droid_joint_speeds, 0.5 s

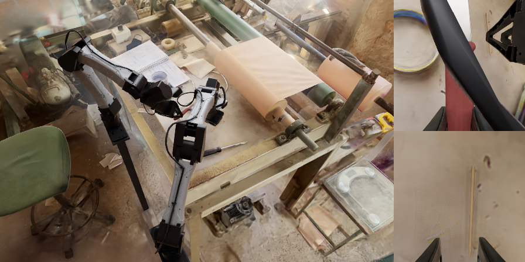R joints 47 148 139 -63 4 19, 397 85 43, 25 16 -95, 46 -89 -3, 29. L joints -45 70 40 -24 -22 -67, 261 145 109, 65 -12 -75, 32 -85 42, 21. Camera -39 -581 937, 30 56 -77, 88 -48 -1

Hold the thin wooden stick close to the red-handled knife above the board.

[0.00, 0.01, 0.02, -0.01, 0.00, 0.00, 0.69, 0.00, 0.00, 0.00, -0.01, 0.00, 0.00, 1.00]
